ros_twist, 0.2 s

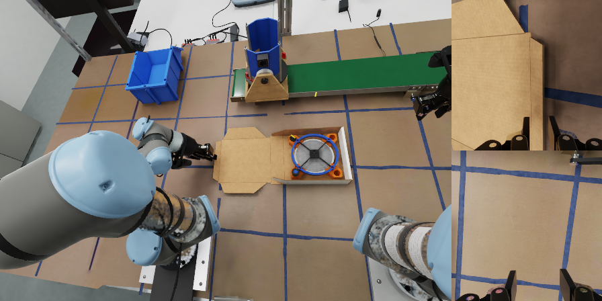R 417 -416 178, 0 0 -100, 12 -99 0, 47. L 341 277 33, 2 -50 -87, -3 87 -50, 22. Camera -2 2 859, 40 24 -89, 9 -97 -22

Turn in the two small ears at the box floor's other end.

right_twist: {linear: {x: 0.000, y: 0.000, z: 0.000}, angular: {x: 0.00, y: 0.00, z: 0.00}}
right_gripper: {position: 0.047}
left_twist: {linear: {x: 0.000, y: -0.008, z: -0.014}, angular: {x: 0.00, y: 0.00, z: 0.00}}
left_gripper: {position: 0.022}
